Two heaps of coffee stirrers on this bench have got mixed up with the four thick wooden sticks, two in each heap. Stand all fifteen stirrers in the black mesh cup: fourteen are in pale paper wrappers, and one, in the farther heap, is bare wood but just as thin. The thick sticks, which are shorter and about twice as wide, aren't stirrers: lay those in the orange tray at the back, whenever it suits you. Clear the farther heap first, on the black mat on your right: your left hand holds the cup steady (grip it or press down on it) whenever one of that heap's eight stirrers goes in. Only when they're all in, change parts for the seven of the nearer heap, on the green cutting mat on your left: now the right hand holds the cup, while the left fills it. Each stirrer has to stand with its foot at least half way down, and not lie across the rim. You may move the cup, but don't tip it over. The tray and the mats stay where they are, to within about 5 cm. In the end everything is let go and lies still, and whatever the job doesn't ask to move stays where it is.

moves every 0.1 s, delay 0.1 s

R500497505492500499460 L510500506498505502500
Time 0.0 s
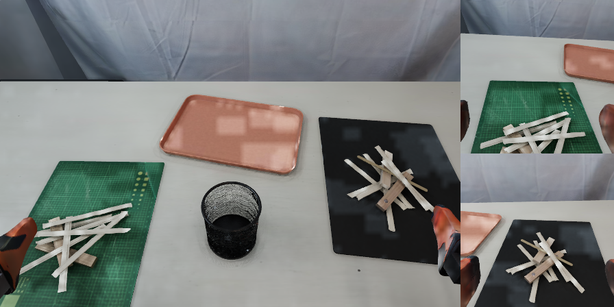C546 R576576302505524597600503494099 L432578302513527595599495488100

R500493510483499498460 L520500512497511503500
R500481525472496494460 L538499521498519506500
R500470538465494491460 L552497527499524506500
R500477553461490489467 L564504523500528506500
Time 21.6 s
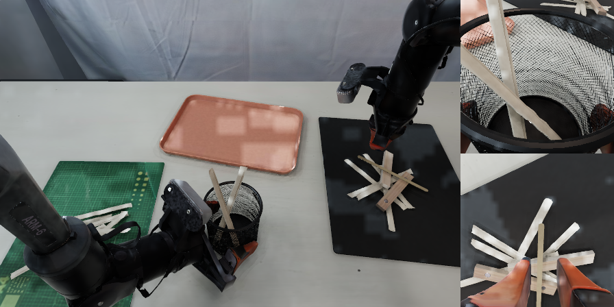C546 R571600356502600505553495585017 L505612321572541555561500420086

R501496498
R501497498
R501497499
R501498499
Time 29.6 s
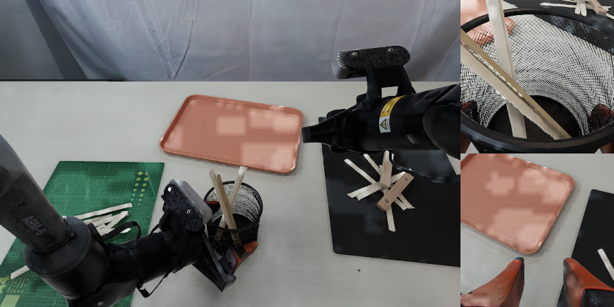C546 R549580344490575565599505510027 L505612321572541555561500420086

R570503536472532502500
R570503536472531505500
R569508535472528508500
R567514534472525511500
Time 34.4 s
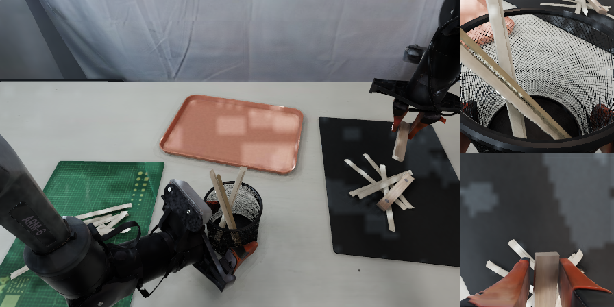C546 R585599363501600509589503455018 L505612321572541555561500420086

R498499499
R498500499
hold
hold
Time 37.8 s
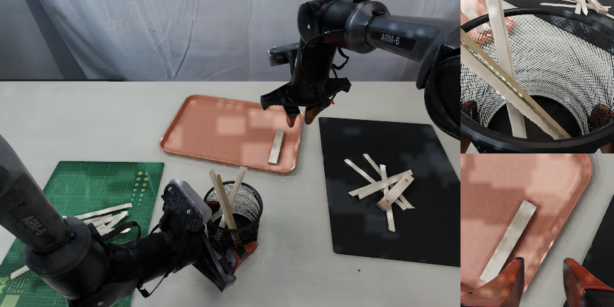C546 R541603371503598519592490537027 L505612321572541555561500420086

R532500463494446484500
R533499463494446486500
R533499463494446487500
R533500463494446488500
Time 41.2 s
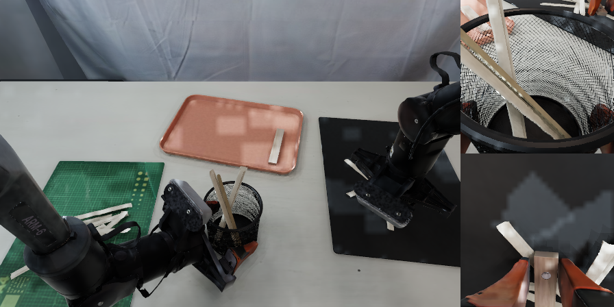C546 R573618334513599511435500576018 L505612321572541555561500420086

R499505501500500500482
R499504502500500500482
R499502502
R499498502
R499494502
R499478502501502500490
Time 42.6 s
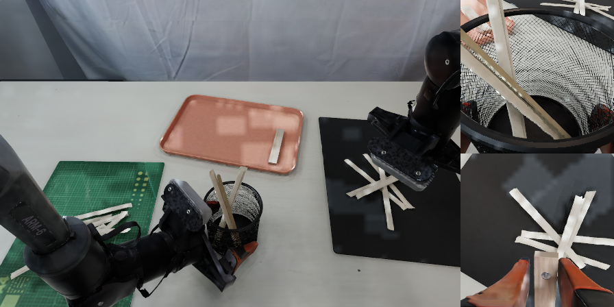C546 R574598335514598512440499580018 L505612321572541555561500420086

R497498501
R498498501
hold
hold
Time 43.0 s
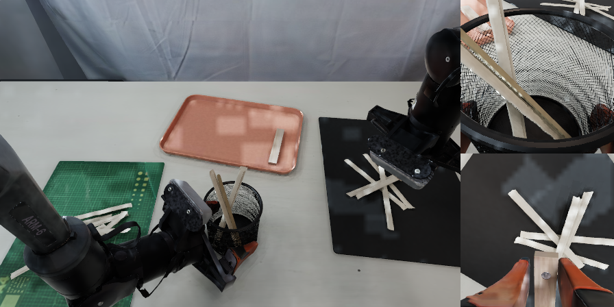C546 R573597335513598512441498581018 L505612321572541555561500420086

hold
hold
R484499513501498500490
R468498525502497500490
R449497540504496501490
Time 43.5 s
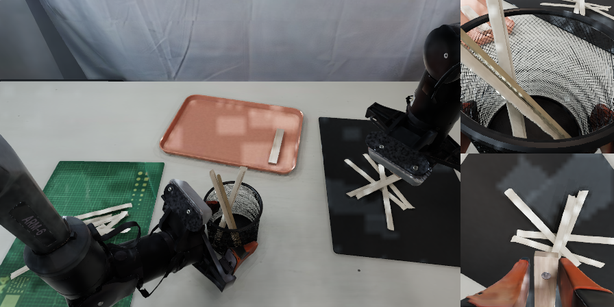C546 R569596339512598514439497579018 L505612321572541555561500420086

R439498547505497502490
R434498551506499503490
R433498551507501504490
R433497551508503505490
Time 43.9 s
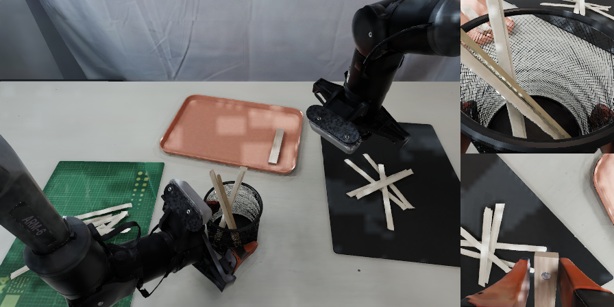C546 R549595356509597521437489577018 L505612321572541555561500420086

R433497551509504505490
R433498551510505507490
R435499550510505508490
R440506547510506508490
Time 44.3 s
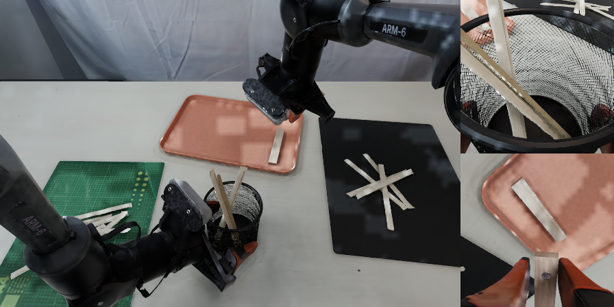C546 R525594374502595532441475577018 L505612321572541555561500420086

R444513544509507508490
R458528532505507505490
R472539522502507503490
R487546510498506499490
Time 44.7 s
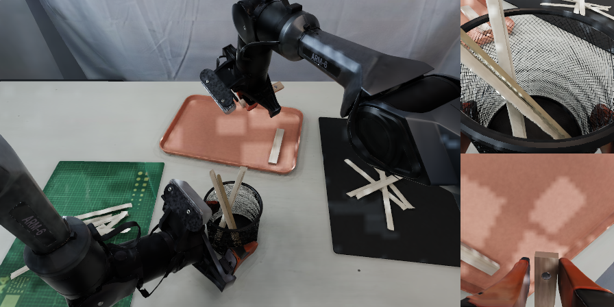C546 R510602386497592538448466578018 L505612321572541555561500420086

R495547505497505497490
R499542502497504497490
R500536501498503497490
R499521501499502498514
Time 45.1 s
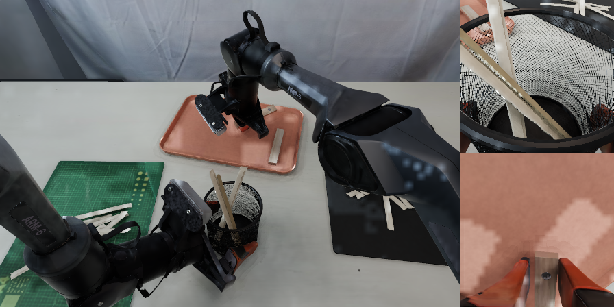C546 R510617386502595533451472583018 L505612321572541555561500420086

R498509503501501499510
R498487502503500501508
R499472500504499501500
R513457489502497500493
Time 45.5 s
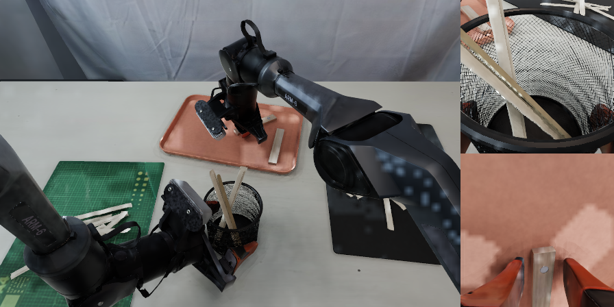C546 R510616387502594533451472583027 L505612321572541555561500420086

R525446479499495500493
R544461466493495498495
R556480457489496497500
R563497450486498497500
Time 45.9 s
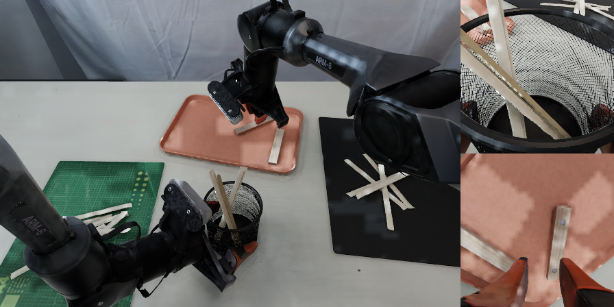C546 R522602377503596527447479582021 L505612321572541555561500420086

R565503448486499498500
R565503447488500499500
R565502447489502501500
R563502448491504502500
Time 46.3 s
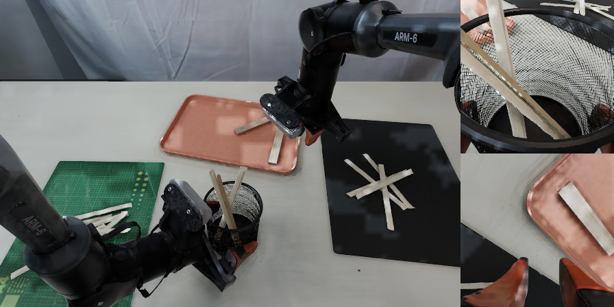C546 R544602358505599509448494585021 L505612321572541555561500420086

R563502449492506503500
R552502458494506503500
R542502466496505503500
R523502481499503502500
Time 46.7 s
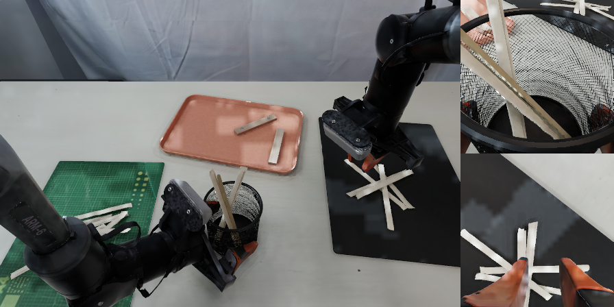C546 R563602342502600500454501589021 L505612321572541555561500420086

R509502491
R501501498
hold
hold
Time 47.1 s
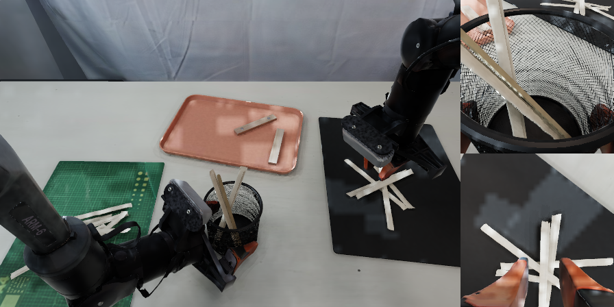C546 R565602340501600500455500590021 L505612321572541555561500420086

hold
hold
hold
hold
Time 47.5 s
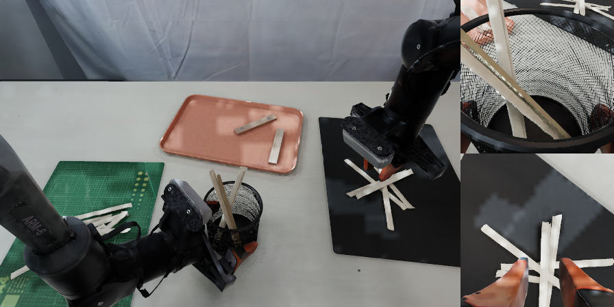C546 R565602340501600500455500589021 L505612321572541555561500420086

hold
hold
hold
hold
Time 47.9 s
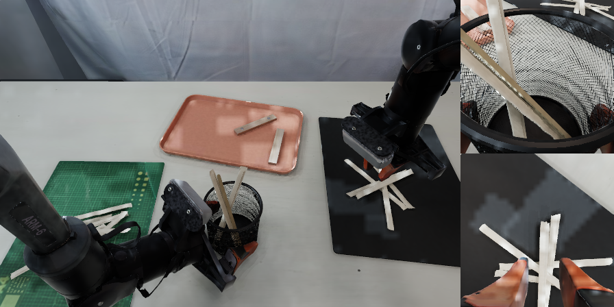C546 R565602340501600501455500589021 L505612321572541555561500420086

R500517500499501500500
R500535500498503500500
R498544500
R496545500498501500500
R496534500
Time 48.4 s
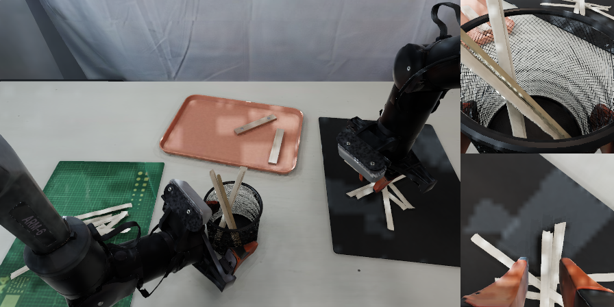C546 R566613340501600500456501590021 L505612321572541555561500420086

R497524500
R498516499
R499512499
R499510498499501500479
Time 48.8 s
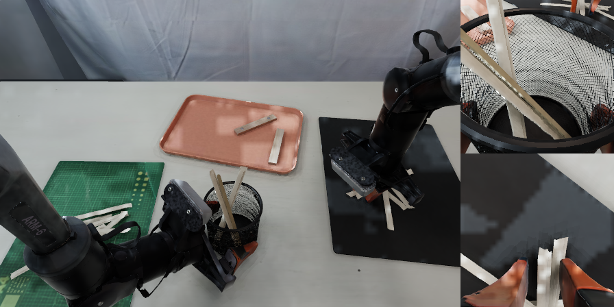C546 R565618340501600500456500590021 L505612321572541555561500420086

R499508498499501500479
R500506498499501500492
R501505498499500500495
R502503498499500500495
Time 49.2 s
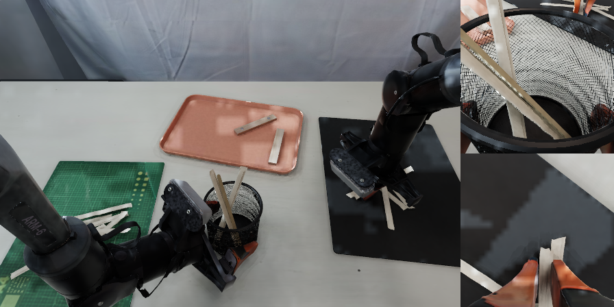C546 R565619341500600501456499590005 L505612321572541555561500420086

R503501498499501500495
R503497498
R502493498
R504483500499505504495
R505474500499510508495
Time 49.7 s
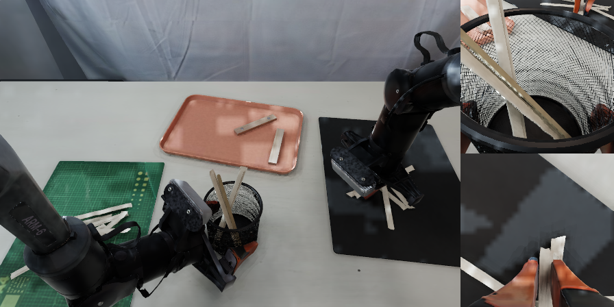C546 R565617340499600501457499590005 L505612321572541555561500420086

R507460503499517515495
R508449505500522521495
R507445505500522524495
R506445504500520525495
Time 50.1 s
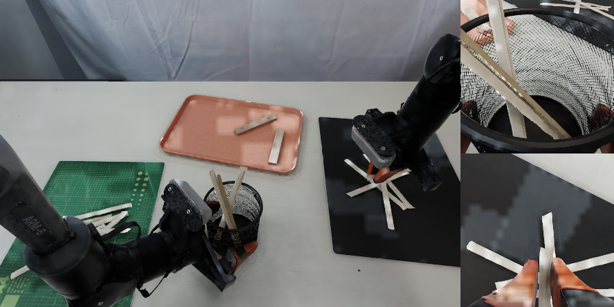C546 R568603342481598504480492598005 L505612321572541555561500420086

R502463502500512517495
R500480501500505510495
R498493500499501504495
R499497500
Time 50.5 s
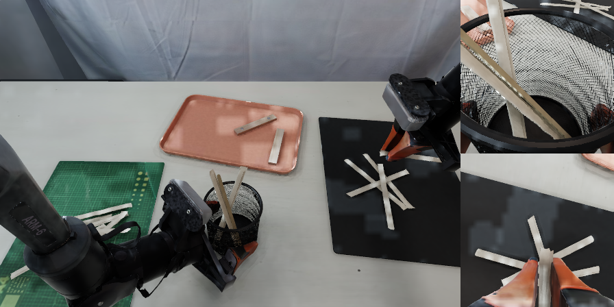C546 R569595343467594508492489599005 L505612321572541555561500420086

R500497500
R500498500
hold
hold
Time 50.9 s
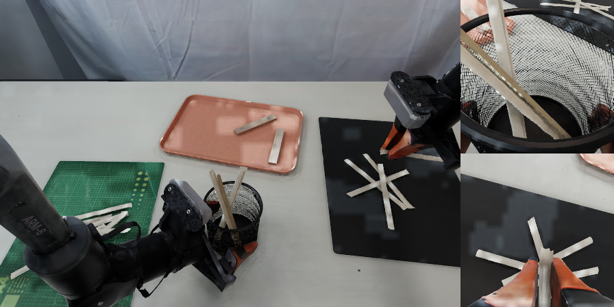C546 R569594343467594507492489599005 L505612321572541555561500420086

hold
hold
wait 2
R489494498504506493495
R478487495508511487495
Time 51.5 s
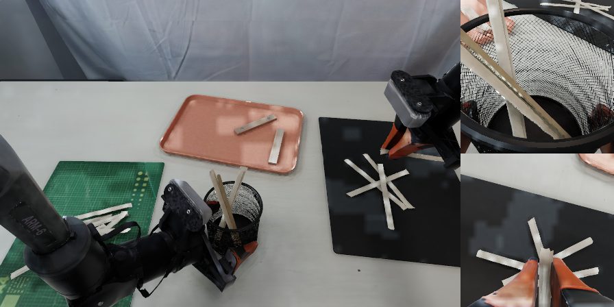C546 R569593343467594507493490599005 L505612321572541555561500420086

R465479492515518484495
R459474492522521485495
R456472492527523493495
R455469493531522501495
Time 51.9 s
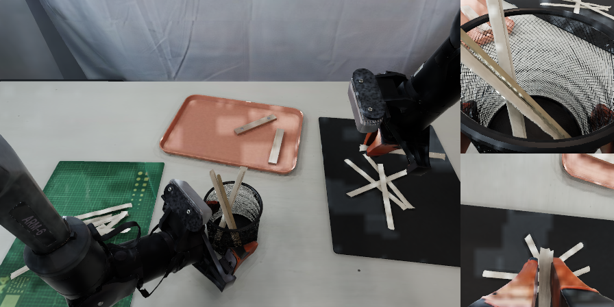C546 R554586339487595529509472596005 L505612321572541555561500420086

R453468494531520512495
R452466494531517520495
R450465494527513529495
R448464493524510535495
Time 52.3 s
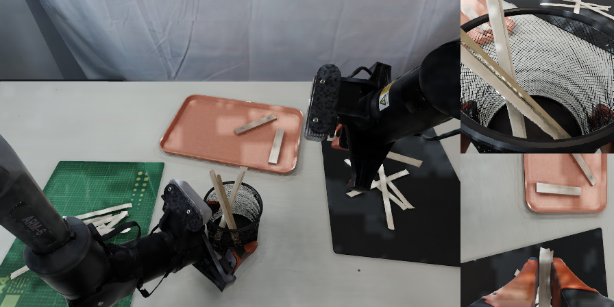C546 R539577335483578560534448578005 L505612321572541555561500420086

R446463491517506540495
R444463489512503544495
R443462487505499547495
R442463485499496548495
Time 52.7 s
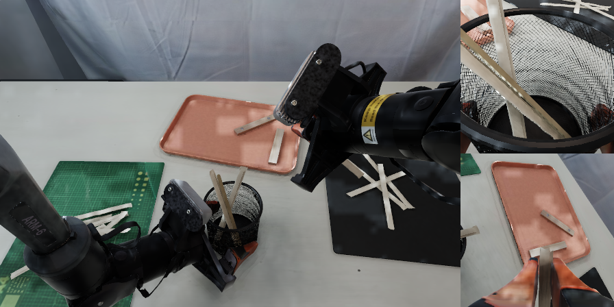C546 R523568333459556572563459566005 L505612321572541555561500420086

R448467486495494543495
R459476487492493533495
R455480484486489534495
R459506485485487529495
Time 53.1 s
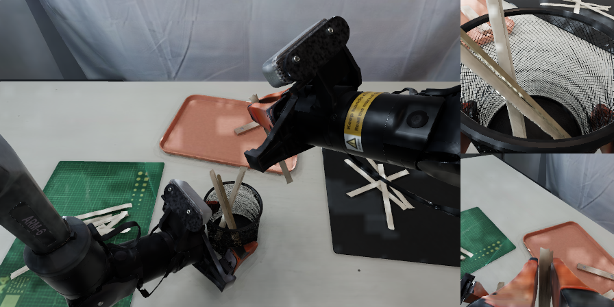C546 R509560330437539567571493570005 L505612321572541555561500420086

R464527487485487526495
R479544491492491515495
R490552494497496508495
R497547495502499503495
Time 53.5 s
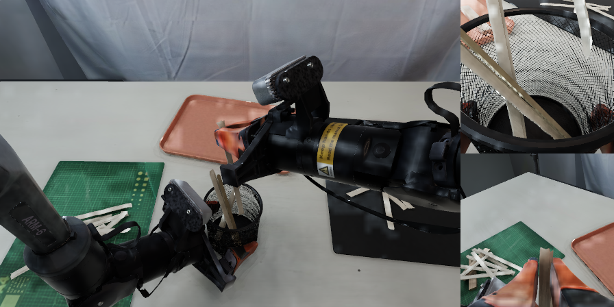C546 R500573328424534555563519575005 L505612321572541555561500420086

R499541495504500502495
R499533494504499501495
R498528493504498501495
R497516494504498502517
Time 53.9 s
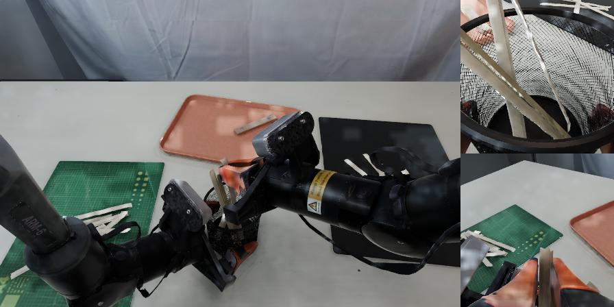C546 R501587327425534557564518574005 L505612321572541555561500420086

R497505495504498502517
R497497496503498502512
R497496495502498502500
R497497495
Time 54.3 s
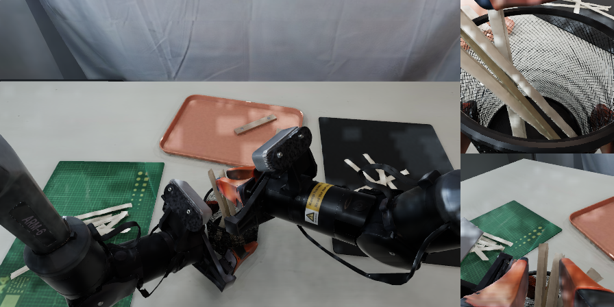C546 R501589327425533557564517575020 L505612321572541555561500420086

R497497495502498501500
R503484492
R509472488500498501500
R530465489499506496500
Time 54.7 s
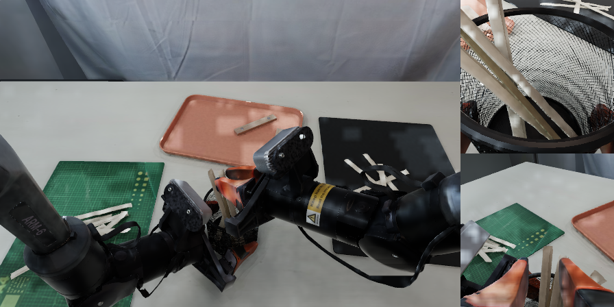C546 R502585325423530557563516576020 L505612321572541555561500420086

R550466491497513491500
R570482498494523485500
R581495504490529483500
R586505506485533484500
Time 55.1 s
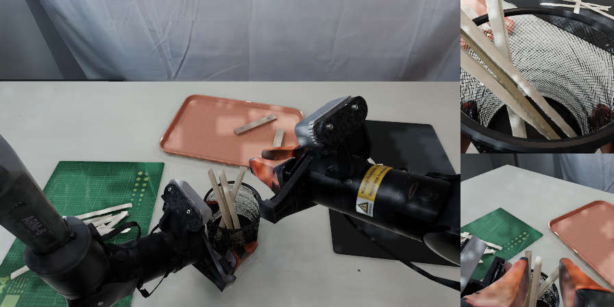C546 R520575324440540569578510562020 L505612321572541555561500420086

R587507507482535486500
R584505506478535489500
R580500506477534492500
R575500504474534496500
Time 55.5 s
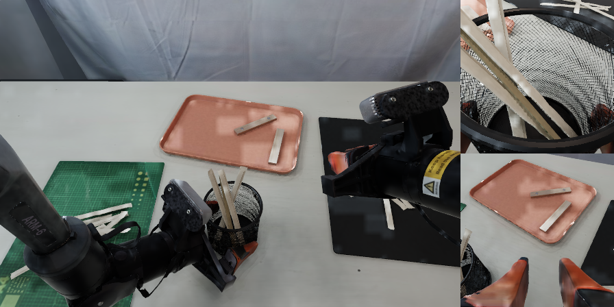C546 R548577326476563574597507525020 L505612321572541555561500420086

R572501502471533498500
R561517500466529499500
R552534499463524500500
R531554496464515500500
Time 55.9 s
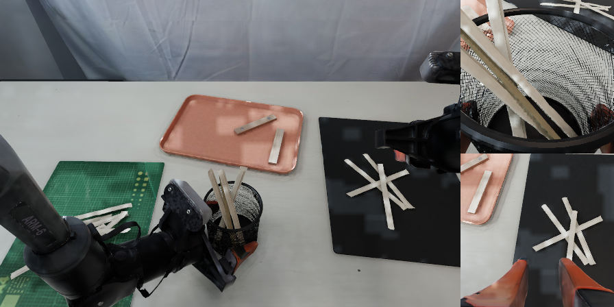C546 R569581328500585552599507488020 L505612321572541555561500420086

R515566495466507499500
R505558495474503499500
R502546497480501499500
R502524499489501500500
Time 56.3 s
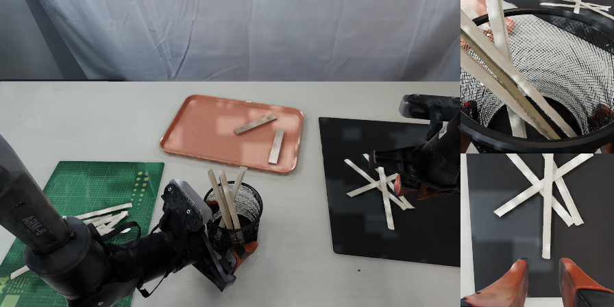C546 R572601326503598521598501481020 L505612321572541555561500420086

R502509500495501500500
hold
R502499500
R502499500
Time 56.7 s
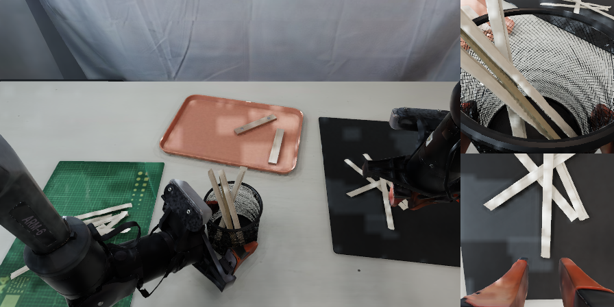C546 R572604326503598518598500481020 L505612321572541555561500420086

R502498500
R502499500
hold
hold
hold
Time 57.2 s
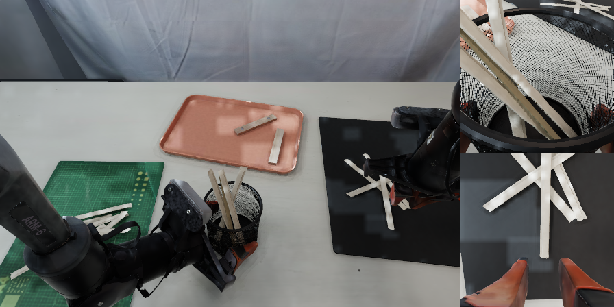C546 R573604326503598517598500480020 L505612321572541555561500420086

hold
R500515504
R501530507
R502538509
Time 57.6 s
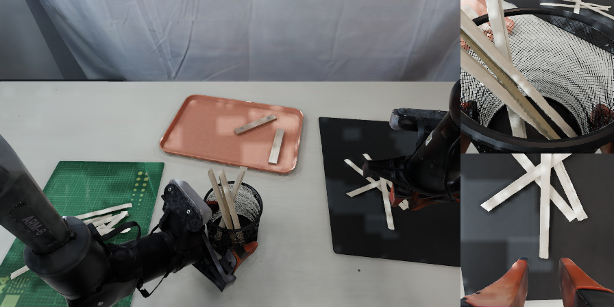C546 R573607327503599516598500480020 L505612321572541555561500420086

R502539508502499500500
R502530506
R501521504502501500500
R501514503
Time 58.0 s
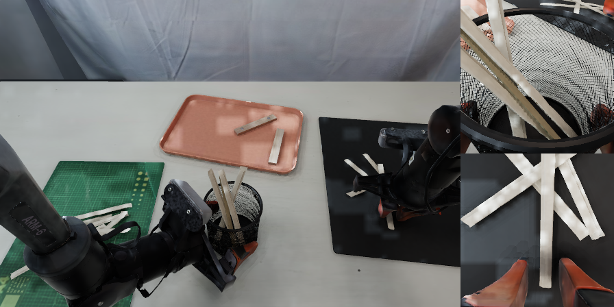C546 R573618329503599516598500480020 L505612321572541555561500420086

R501511501
R501508500501500499479
R501506498501500499479
R500500500500500500500
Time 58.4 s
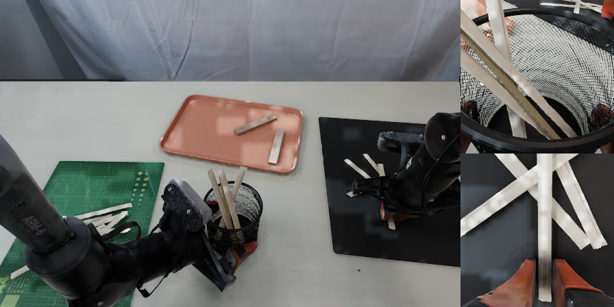C546 R574619329504599517598500479005 L505612321572541555561500420086

R500500500500500500505
R500501500500500500505
hold
R499501499500500500491
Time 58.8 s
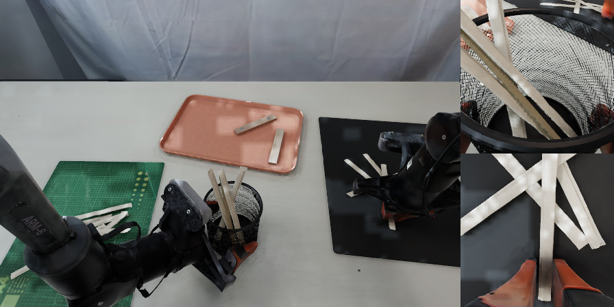C546 R574619329504599517598500479008 L505612321572541555561500420086

R499501499500500500491
R499501500500500500495
R499501500500500500495
R499500500500500500495
R498497499500499500495
R496494498499498500495
R497483500497498501495
R498473503496499501495
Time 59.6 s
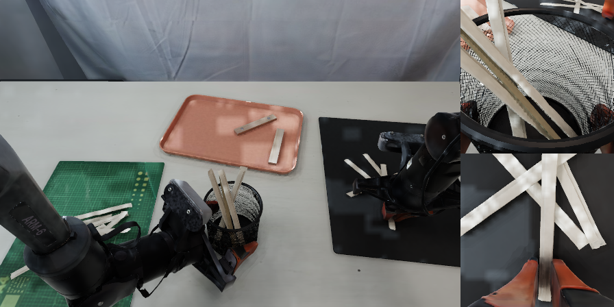C546 R574619329504599515598500479005 L505612321572541555561500420086

R500457507493499502495
R501447509490500504495
R502443508488500505495
R502444506487499507495
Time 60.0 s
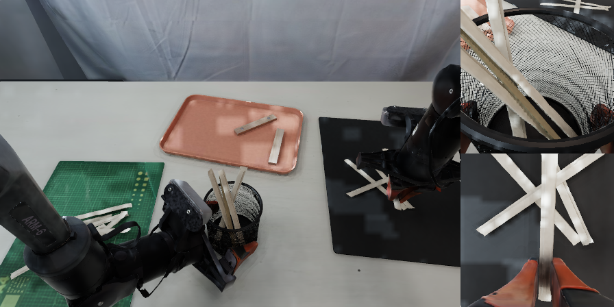C546 R574604334501600506598501479005 L505612321572541555561500420086

R501462502491499505495
R501481498494499503495
R500495496497499501495
R501499498
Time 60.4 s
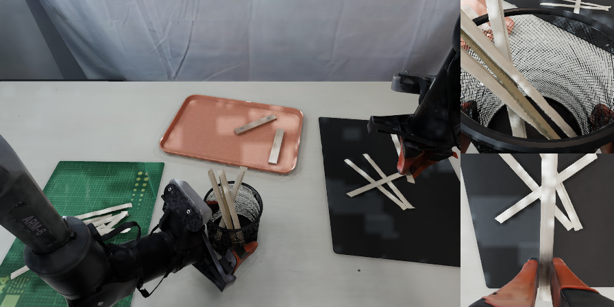C546 R574595334497600499598503479005 L505612321572541555561500420086

R501498499
R501498499
R500498499
hold
